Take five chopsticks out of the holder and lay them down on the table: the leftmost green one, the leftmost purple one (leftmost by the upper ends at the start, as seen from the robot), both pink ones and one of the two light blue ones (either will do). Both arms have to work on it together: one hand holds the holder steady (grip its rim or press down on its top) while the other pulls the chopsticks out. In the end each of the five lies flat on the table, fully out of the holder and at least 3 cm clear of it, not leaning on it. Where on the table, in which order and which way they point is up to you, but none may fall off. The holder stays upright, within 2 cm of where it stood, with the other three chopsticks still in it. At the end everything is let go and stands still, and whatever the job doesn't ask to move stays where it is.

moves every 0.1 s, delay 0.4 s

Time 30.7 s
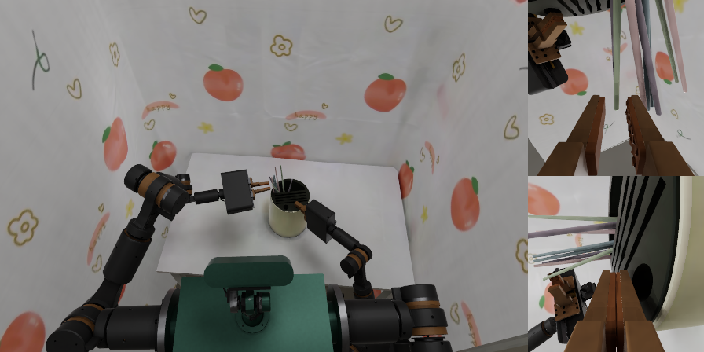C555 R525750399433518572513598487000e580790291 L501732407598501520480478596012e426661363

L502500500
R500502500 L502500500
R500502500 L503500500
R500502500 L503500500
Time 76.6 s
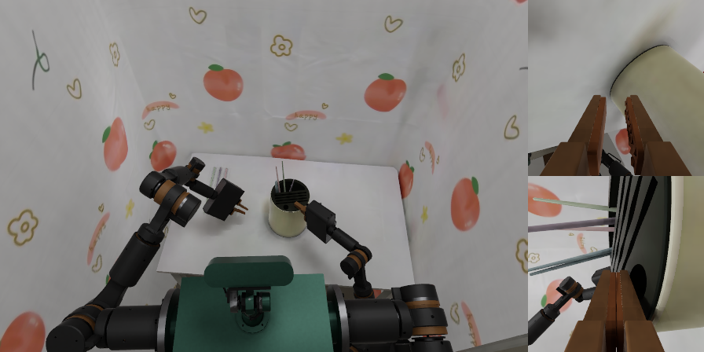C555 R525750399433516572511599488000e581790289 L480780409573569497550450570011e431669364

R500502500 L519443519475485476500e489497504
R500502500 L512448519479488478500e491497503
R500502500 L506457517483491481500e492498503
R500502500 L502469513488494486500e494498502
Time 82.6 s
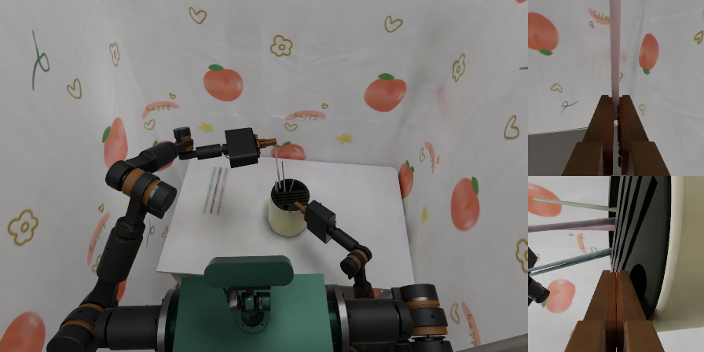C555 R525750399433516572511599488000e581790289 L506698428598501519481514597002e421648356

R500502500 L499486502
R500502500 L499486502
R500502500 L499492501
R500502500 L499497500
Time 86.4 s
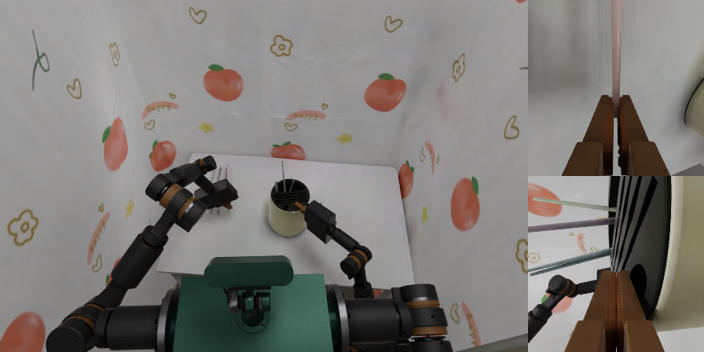C555 R525750399433516572511599488000e581790289 L459791417535594501593465510002e437669360

R500502500
R500503500
R500503500
hold
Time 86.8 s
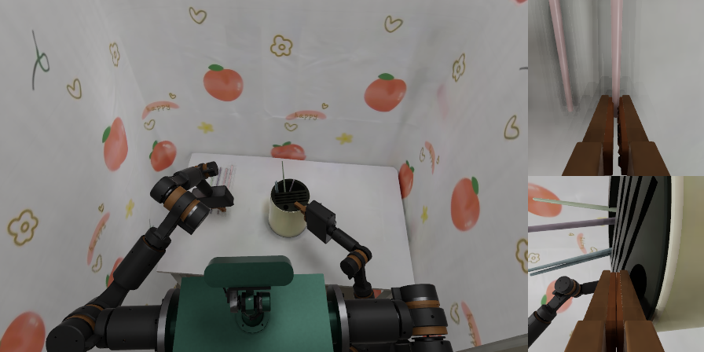C555 R525750399433516572511599488000e581790289 L453796417526596503596474492002e438671360

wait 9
L500502500
R500502500 L500504500
L500504499
R500502500 L500504500
R500502500 L500503500
R500502500 L500503499
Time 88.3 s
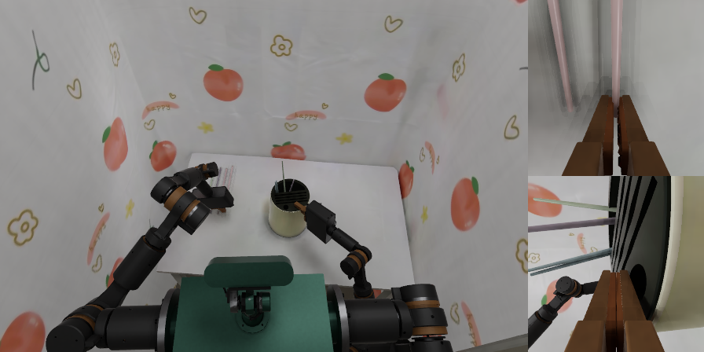C555 R525750399433516572511599488000e581790289 L453797417526596502596474491002e438672361

R500502500 L500501500500500500514
R499502500 L500500500500500500510
R500502500
R500502500
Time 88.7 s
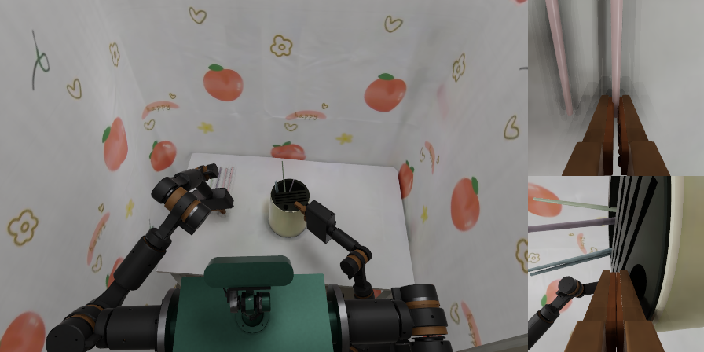C555 R525750399433516572511599488000e581790289 L453798416526597502596474492002e438673361

R500502500
R500502500
R500502499
R500502500 L500494500
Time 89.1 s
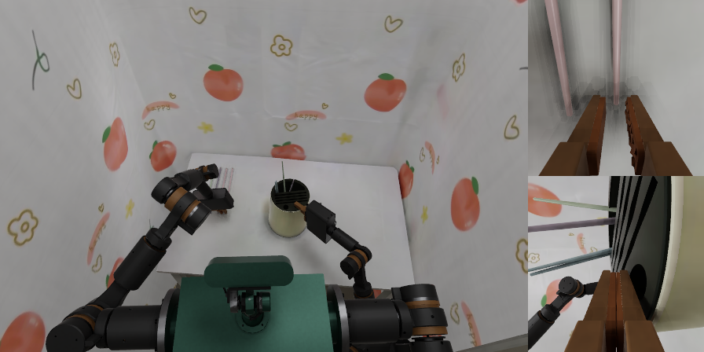C555 R525750399433516572511599488000e581790289 L453799416526597502596474492011e438673361

R500503500 L500489500
R500502500 L500492501
R500502500 L500498501
R500502500
R500502500
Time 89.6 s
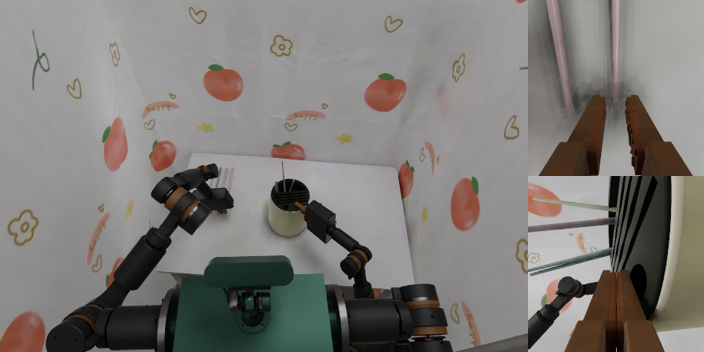C555 R525750399433516572511599488000e581790289 L453797416526597502596474491011e438673361

R500502500
R500502500
R500502500
R500502500
R500502500
R500502500
R500502500
R500502500
R500502500
R499503500 L501500498499500500500e500500500
R500502500 L504500493497498498500e499499500
R500502500 L510499487495495495500e498498501
R500502500 L515499481493492493500e497497501
R500502500 L519497476491490491500e495496502
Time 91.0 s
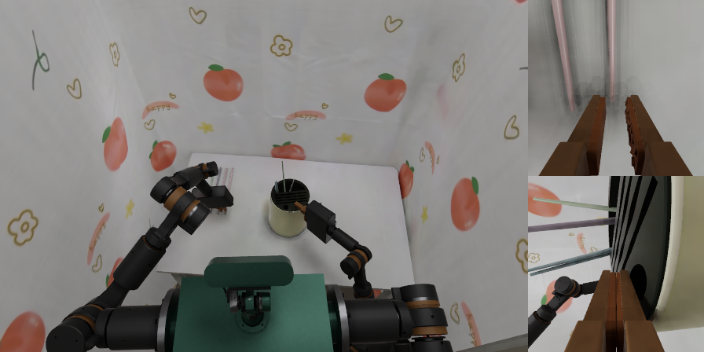C555 R525750399433516572511599488000e581790289 L453796417526596503596474491011e438671360

R500502500 L524494472489489488500e494495502
R500502500 L529490470487487486500e493495502
R500502500 L532486471486486486500e493494502
R500502500 L535481472485485485500e493494502
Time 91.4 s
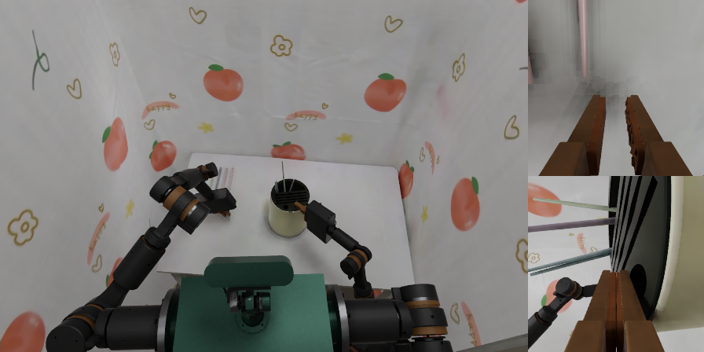C555 R525750399433516572511599488000e581790289 L459796410534594497594466502011e438671360

R500502499 L538475474484483483500e492493502
R500502499 L539469477483483482500e491493502
R500502500 L538464482483482481500e491492502
R500502500 L536461487483482481500e491492502
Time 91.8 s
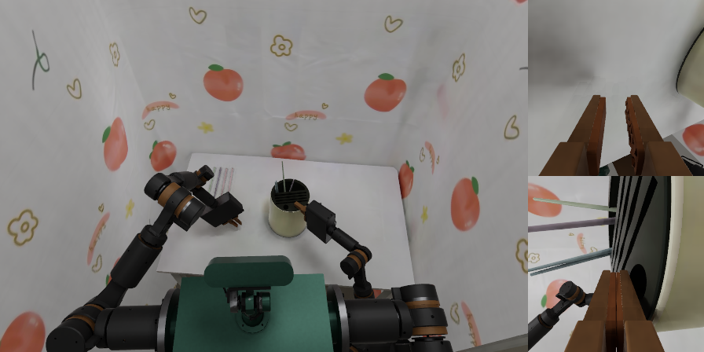C555 R525750399433516572511599488000e581790289 L472791397555582488581450529011e435668361

R500503500 L534457494483482481500e490492502
R500502500 L529456500484481482500e491491501
R500502500 L524455505485481482500e491491501
R500502500 L519455510486482482500e491492501
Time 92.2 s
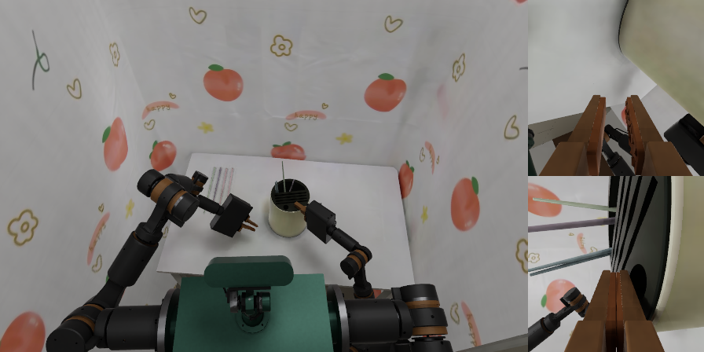C555 R525750399433516572511599488000e581790289 L490777388580559489553442562011e431665362

R500502500 L514458515487482483500e491493501
R500502500 L508461517488483485500e491492501
R500503500 L503465519489484486500e492493500
R500502500 L500469519490485487500e493494500
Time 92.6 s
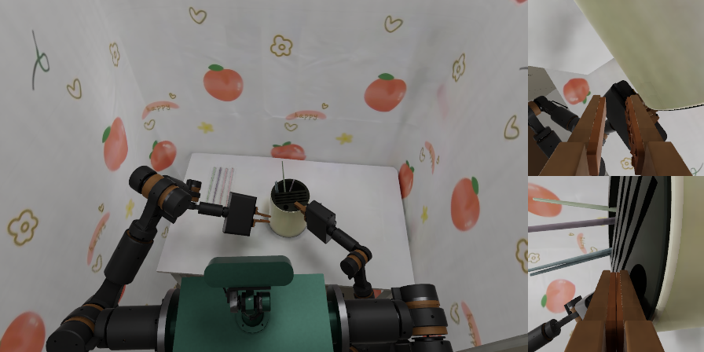C555 R525750399433516572511599488000e581790289 L502757389595532503515449585011e427662362

L496475517491486489500e493494500
R499502500 L494479516493488491500e494494500
R500502500 L494483514494490493500e495495499
R500502500 L494486511495492494500e496496500
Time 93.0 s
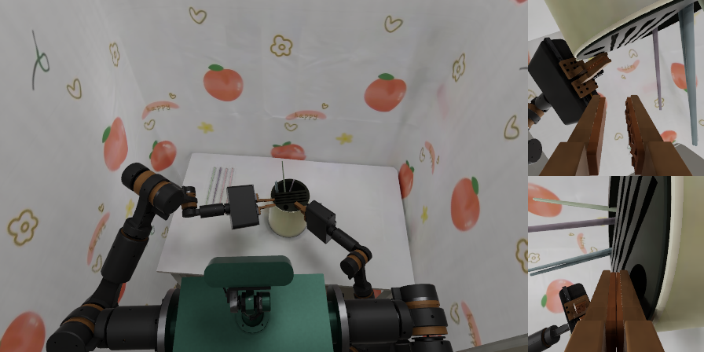C555 R525750399433516572511599488000e581790289 L505741397596512524481465592011e424659363

R500502500 L495490508497494495500e497498500
R500503500 L497495505498497497500e499499500
R500502500 L499498501e499499500
L500500500
